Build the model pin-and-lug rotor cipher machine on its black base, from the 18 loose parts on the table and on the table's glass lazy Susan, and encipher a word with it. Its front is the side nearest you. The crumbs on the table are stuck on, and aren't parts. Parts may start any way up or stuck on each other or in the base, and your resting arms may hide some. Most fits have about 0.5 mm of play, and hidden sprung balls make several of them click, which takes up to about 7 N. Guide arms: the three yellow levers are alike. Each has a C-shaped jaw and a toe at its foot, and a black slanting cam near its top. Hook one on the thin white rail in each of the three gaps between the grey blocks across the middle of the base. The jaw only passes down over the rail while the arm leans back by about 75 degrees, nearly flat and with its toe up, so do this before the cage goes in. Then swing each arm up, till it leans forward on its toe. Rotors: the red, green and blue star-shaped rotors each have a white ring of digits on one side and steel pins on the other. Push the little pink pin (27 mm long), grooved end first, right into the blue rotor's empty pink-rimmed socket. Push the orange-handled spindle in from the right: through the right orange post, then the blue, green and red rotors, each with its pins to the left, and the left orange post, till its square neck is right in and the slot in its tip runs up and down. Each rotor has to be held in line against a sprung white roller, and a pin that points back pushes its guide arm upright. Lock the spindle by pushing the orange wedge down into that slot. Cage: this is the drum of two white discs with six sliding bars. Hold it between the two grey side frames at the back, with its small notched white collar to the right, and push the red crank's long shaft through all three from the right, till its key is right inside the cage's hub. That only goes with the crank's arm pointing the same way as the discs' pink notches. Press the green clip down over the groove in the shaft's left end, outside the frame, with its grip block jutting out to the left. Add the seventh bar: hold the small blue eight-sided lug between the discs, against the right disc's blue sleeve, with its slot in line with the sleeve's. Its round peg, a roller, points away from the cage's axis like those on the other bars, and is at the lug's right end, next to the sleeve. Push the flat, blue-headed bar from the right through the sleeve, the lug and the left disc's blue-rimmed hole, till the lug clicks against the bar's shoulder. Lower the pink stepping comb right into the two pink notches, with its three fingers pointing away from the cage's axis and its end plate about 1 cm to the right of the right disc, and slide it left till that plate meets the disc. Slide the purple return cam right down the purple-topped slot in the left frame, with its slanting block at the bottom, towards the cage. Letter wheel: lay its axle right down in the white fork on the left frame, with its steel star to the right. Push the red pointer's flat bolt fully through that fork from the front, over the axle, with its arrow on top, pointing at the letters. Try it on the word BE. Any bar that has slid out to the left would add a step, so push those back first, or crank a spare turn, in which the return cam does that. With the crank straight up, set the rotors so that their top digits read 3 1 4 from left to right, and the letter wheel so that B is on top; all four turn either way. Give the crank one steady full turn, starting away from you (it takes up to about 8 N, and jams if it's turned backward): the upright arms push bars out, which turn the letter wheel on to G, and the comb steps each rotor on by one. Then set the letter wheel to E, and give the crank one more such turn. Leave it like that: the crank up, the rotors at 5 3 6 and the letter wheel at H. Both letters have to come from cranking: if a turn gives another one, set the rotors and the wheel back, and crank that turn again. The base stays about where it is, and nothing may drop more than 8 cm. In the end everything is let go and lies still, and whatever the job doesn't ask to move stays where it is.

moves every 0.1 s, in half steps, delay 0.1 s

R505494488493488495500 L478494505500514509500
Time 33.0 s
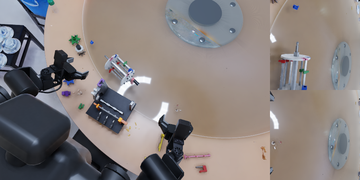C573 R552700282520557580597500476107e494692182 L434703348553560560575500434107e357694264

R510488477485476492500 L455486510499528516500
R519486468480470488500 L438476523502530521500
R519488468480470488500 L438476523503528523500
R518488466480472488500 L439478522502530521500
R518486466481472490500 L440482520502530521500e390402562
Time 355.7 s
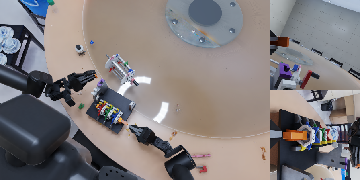C573 R498731271422542546550499587000e552648191 L451699335584500554526587459009e337650322

L510482497475474486492
L510484497476474488492
L510482497477474485492
L511484499477474485492
L509486500475474486492
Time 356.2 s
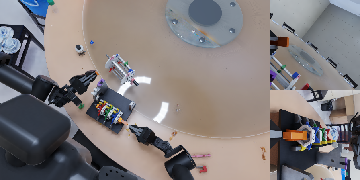C573 R498731271422542546550499587000e552648191 L453696336568506573547573450009e343658323

L509484500475476486492
L510484502477474485492
L509486504477474487492e526550484
L510488502477474487492e524556476
L504492503486482491492
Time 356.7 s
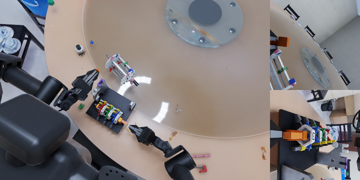C573 R498731271422542546550499587000e552648191 L454693336552515584565557450009e350667322

L505492502490490494492
L503494505490490494492
L508490507489488492492e511536474
L508492507487486493492e511544465
L502496504491492496492
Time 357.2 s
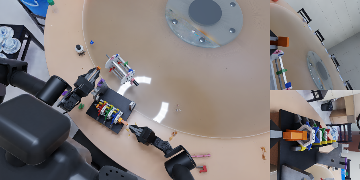C573 R498731271422542546550499587000e552648191 L456692337544521587572549451009e352673319

L501496502
Le498506492
hold
hold
hold
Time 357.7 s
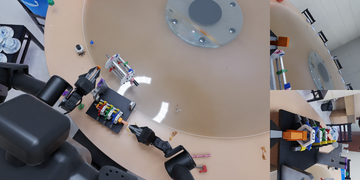C573 R498731271422542546550499587000e552648191 L456692338544521587573548452009e353677316

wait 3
R496498505
R491496509
R491496509
R492498506
R492500506
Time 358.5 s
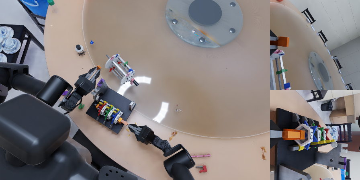C573 R496731273422542546550499587000e552648192 L456692338544521587573548452009e353677316

R491500505
R491498505
R493498504
R493498504
R491496505501498502500
